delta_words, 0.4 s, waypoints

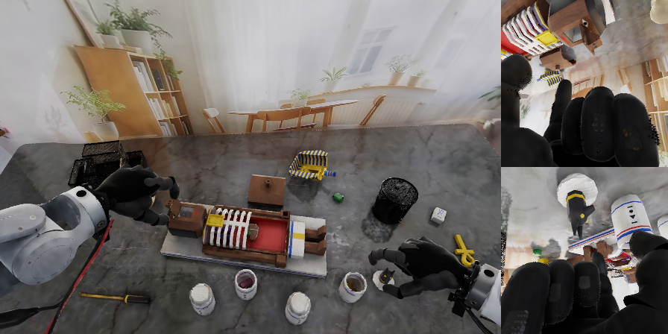R 271 631 247, -70 70 -12, 22 5 -97, 42, tips -23 -124 218, -8 -170 204, -6 -114 116, 1 -118 100, 4 -112 83. L -182 516 345, 55 83 -6, 15 -2 99, 40, tips -22 143 198, -12 187 191, -14 134 98, -5 130 90, 3 129 80. Camera 711, -1 75 66, 100 2 0

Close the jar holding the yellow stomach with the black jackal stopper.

R right 26 down 11 away 12 tipaway 2 ccw 13 tipright 16 open 3i500500500m500500500l500500500 L open 2t500500500i500500500m500500500
